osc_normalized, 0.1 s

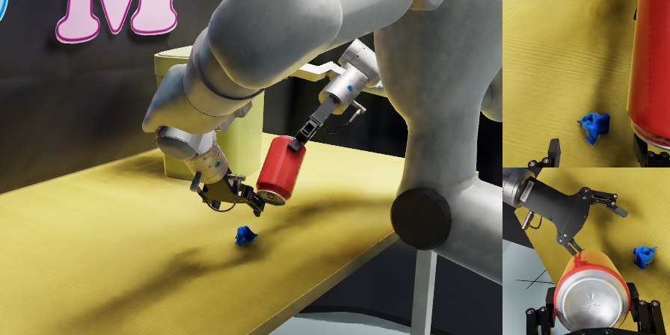R 242 95 168, 10 85 -52, 65 -45 -61, 65. L 284 198 85, 18 -68 -71, -97 -26 0, 71. Camera -390 1042 484, 58 -76 -29, -80 -60 0

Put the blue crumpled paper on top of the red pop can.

[-0.003, 0.008, 0.001, -0.012, -0.009, 0.008, -0.67, 0.000, 0.010, -0.013, 0.019, 0.005, -0.005, -1.00]
